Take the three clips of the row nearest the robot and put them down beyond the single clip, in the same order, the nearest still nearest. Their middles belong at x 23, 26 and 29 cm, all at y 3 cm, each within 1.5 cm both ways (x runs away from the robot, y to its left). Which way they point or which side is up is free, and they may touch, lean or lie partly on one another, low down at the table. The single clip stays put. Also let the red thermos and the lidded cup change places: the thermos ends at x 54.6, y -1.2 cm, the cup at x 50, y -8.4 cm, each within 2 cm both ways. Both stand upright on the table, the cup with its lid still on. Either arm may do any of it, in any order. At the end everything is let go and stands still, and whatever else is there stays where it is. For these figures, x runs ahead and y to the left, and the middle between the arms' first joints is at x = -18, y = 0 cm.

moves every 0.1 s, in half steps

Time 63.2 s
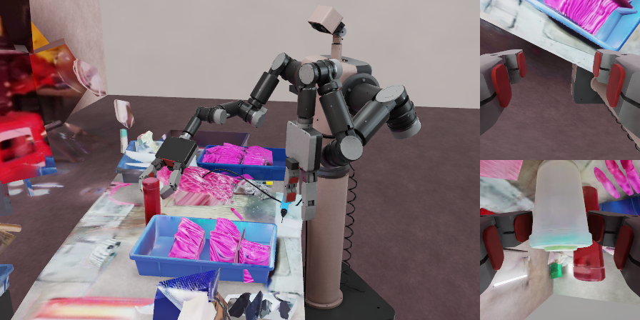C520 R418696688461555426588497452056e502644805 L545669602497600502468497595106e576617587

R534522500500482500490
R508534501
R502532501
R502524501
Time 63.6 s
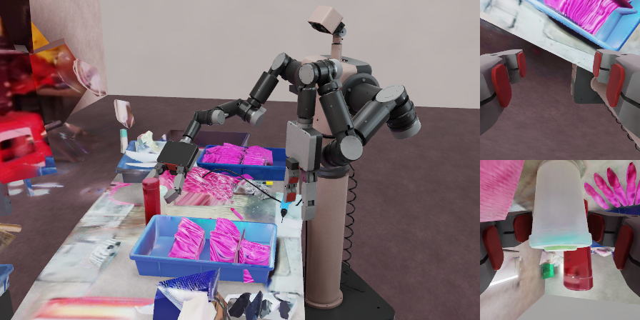C520 R421701688465555424590498456056e501643808 L545669602497600502468497595106e576617587

R500512500
hold
R502500501500500500540
R501498503500500500540
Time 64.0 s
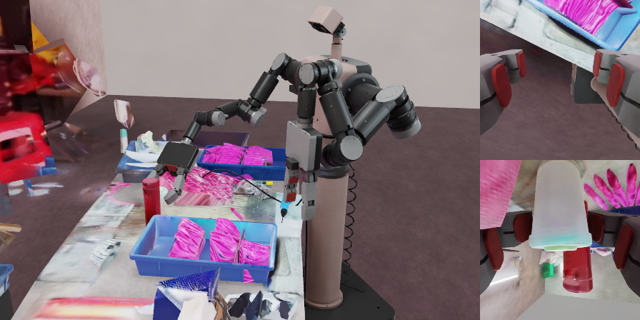C520 R421701688465555424590498456070e502644807 L545669602497600502468497595106e576617587

R501500503500500500540
R500500500500500500522
R500500500500500500520
R500498500500500500507
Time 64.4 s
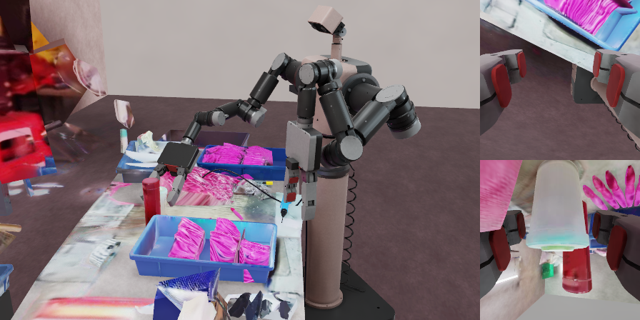C520 R421701688465555424590498457106e502644808 L545669602497600502468497595106e576617587

hold
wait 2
R507476515
R514454531
R519442541
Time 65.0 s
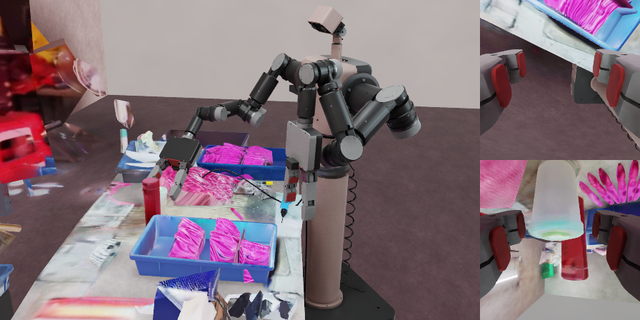C520 R424695692465555424590497457105e502645813 L545669602497600502468497595106e576617587

R524436545
R547444528500492500500
R569454508500486500500
R584472490502482501500e506506513
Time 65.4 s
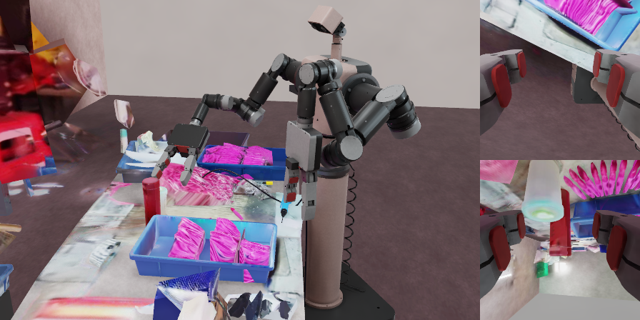C520 R435684696470555422593498463106e502646821 L545669602497600502468497595106e576617587

R592486476502478501500
R594502464501478498500
R592516463500482500500
R586536463500488500460
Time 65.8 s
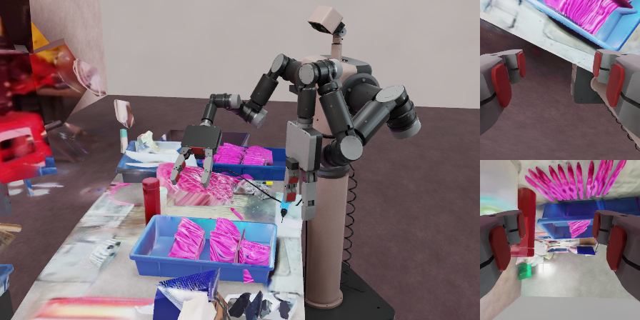C520 R454686689482556419597498476083e505649820 L545669602497600502468497595106e576617587

R581548459498490499460
R577556458498492499475
R575562457498494499471e559550473
R575564459498494499508e564548470
